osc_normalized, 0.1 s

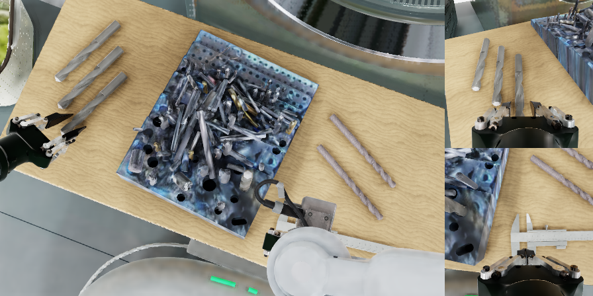R 287 -52 276, 17 2 -98, 11 -99 0, 0. L 353 361 262, 65 -28 -71, -40 -92 0, 31. Camera 202 34 1221, 20 7 -98, 34 -94 0

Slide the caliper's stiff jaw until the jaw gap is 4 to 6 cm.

[0.003, 0.001, -0.014, 0.003, -0.004, 0.009, 1.00, 0.000, 0.000, 0.000, 0.000, 0.000, 0.000, 0.35]
